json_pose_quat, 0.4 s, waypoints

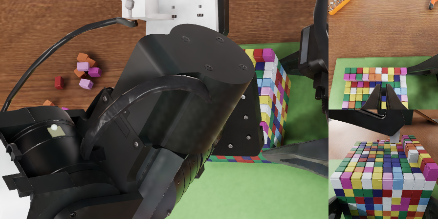R 326 10 28, -2 99 -14, 100 2 0, 81. L 329 42 98, 75 2 -66, 2 -100 -1, 6. Camera 25 -203 698, 37 41 -83, 18 -91 -37
{"right": {"position": [0.326, 0.010, 0.028], "rotation": [0.471, -0.527, -0.538, -0.459], "gripper": 0.081}, "left": {"position": [0.329, 0.042, 0.098], "rotation": [0.010, -0.911, -0.005, -0.412], "gripper": 0.006}}

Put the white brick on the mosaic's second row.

{"right": {"position": [0.327, 0.010, 0.029], "rotation": [0.476, -0.528, -0.536, -0.455], "gripper": 0.078}, "left": {"position": [0.332, 0.033, 0.098], "rotation": [0.004, -0.909, -0.002, -0.417], "gripper": 0.003}}
